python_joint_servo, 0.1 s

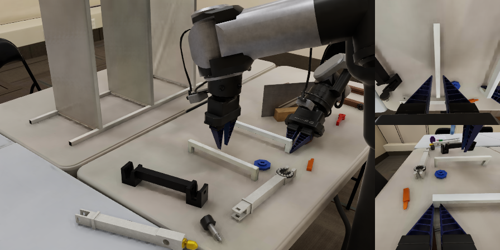R joints -30 -53 63 -72 37 -48 -33, 270 -109 9, 0 88 -47, 100 0 1, 15. L joints -73 38 -75 -85 73 76 24, 379 85 72, 5 0 -100, 0 -100 0, 29. Camera -206 912 640, 58 -68 -45, -76 -65 0
right.servo_j([-0.525, -0.923, 1.091, -1.254, 0.653, -0.841, -0.570])
right.gripper.move(0.015)
left.servo_j([-1.280, 0.667, -1.314, -1.478, 1.265, 1.320, 0.422])
left.gripper.move(0.029)

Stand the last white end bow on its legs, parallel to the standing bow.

right.servo_j([-0.525, -0.923, 1.092, -1.254, 0.654, -0.841, -0.570])
right.gripper.move(0.000)
